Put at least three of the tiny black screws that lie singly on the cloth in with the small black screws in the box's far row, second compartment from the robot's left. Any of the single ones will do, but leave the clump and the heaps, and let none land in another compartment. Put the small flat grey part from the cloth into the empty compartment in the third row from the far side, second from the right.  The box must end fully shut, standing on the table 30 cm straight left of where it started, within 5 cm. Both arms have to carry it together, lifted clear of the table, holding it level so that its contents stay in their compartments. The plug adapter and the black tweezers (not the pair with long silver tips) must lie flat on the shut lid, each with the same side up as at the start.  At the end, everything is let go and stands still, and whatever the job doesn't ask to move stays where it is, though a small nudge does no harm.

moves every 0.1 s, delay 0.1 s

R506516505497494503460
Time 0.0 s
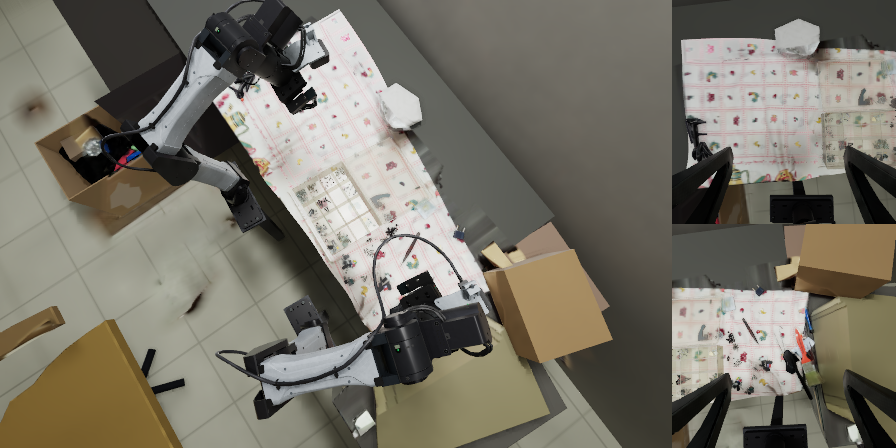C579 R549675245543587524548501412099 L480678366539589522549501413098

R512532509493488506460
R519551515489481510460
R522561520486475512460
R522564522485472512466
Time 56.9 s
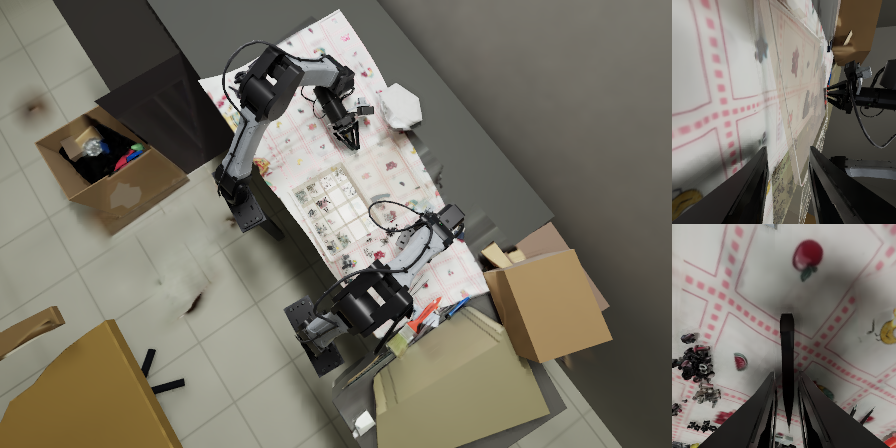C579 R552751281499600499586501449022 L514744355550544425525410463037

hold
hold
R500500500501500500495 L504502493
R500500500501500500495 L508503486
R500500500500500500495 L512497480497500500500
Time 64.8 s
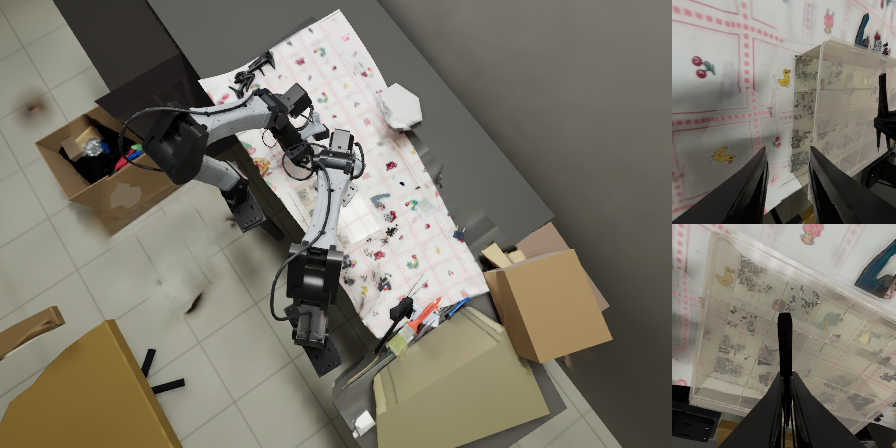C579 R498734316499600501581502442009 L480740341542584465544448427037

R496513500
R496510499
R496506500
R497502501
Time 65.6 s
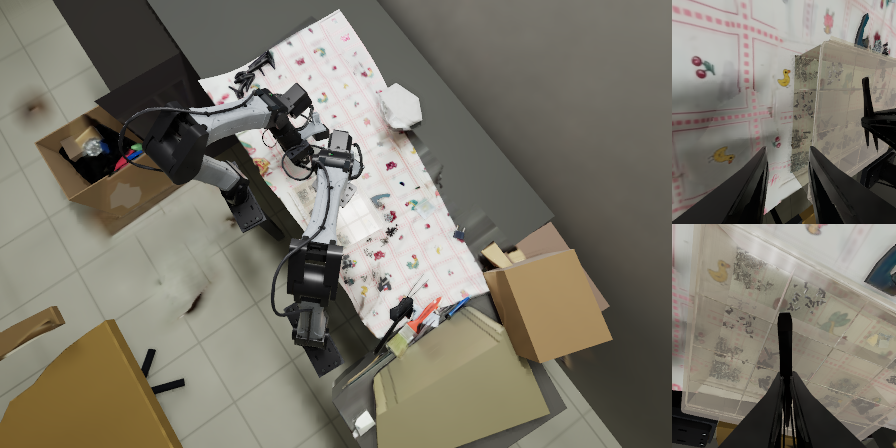C579 R497737316499600499581500442009 L480740341542584465544447427037

R500498500500500500532
R500487500500500500516
R500476500
R510472501502499499500
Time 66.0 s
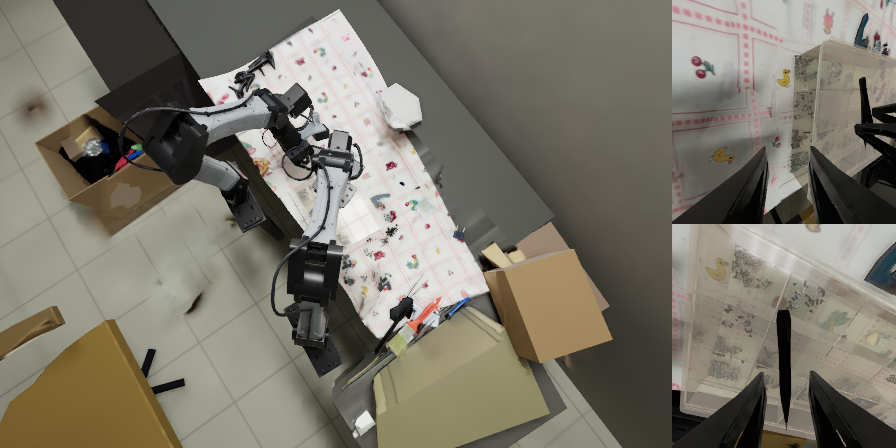C579 R497735315498600496581499442040 L480739341542584465544447427037

R520472504506498498500
R545479495506496498500
R568480488507494497500
R583480482509493496500
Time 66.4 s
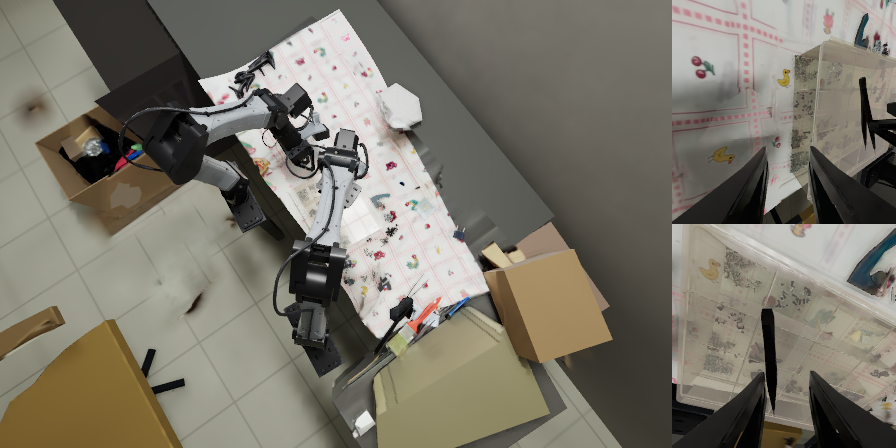C579 R506734313498600496582500442040 L480739341542584465544447427037

R584481479509489495500
R580482477508487495500
R579484476507486495500
R580484479507486495500
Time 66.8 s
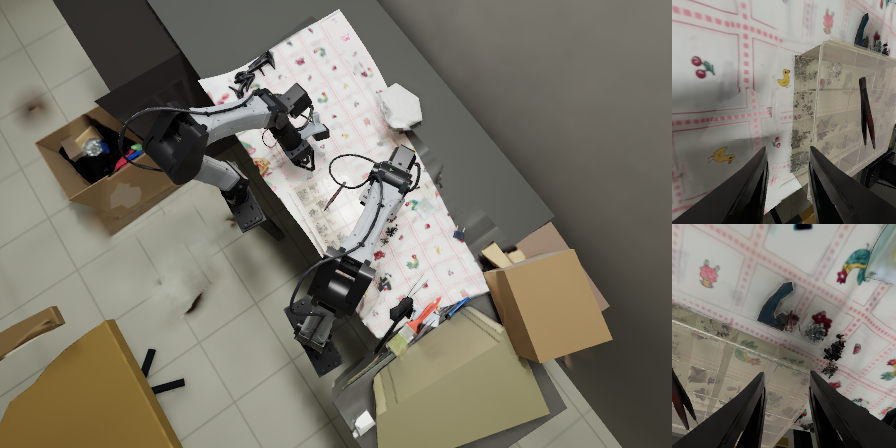C579 R533733304499600502584501446040 L480739341542584465544447427037

R583484483508486494500
R583488484507485495500
R581492482506485496500
R580498481506486497500
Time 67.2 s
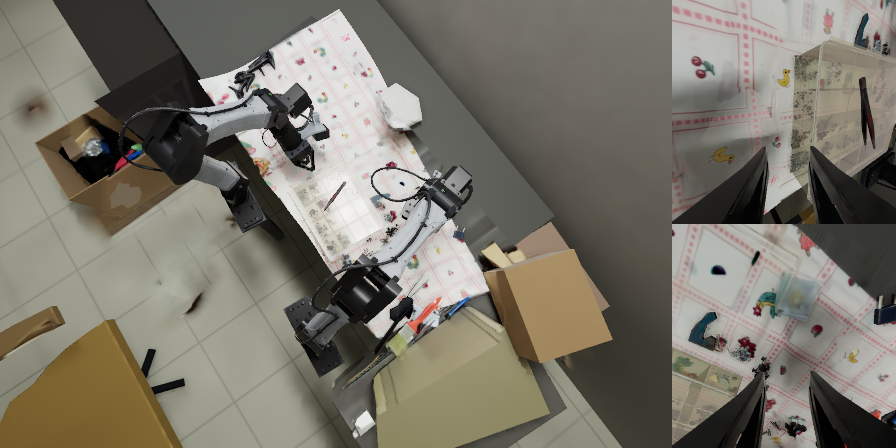C579 R564732297504600509588501453040 L480739341542584465544447427037

R580503480507486497500
R567514483506487497500
R555522486505488497500
R531524493504491498500
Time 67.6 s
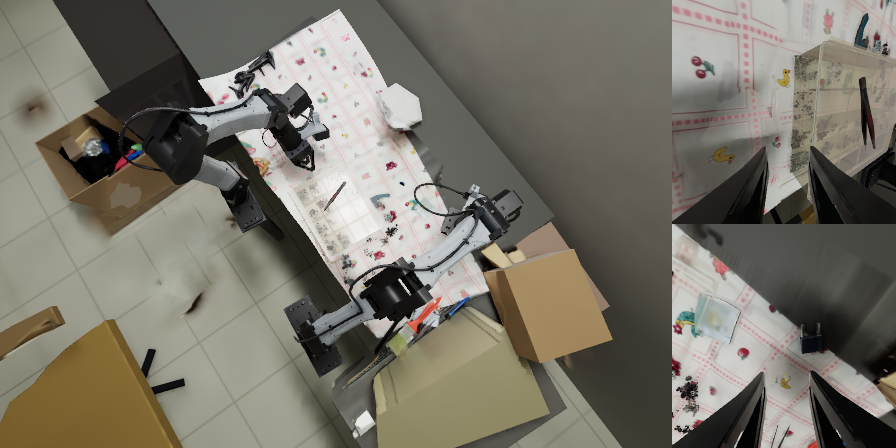C579 R583739291503599512591502460040 L480739341542584465544447427037

R518523500504493498500
R507515501504495499500
R501516497502497501500
R500512495
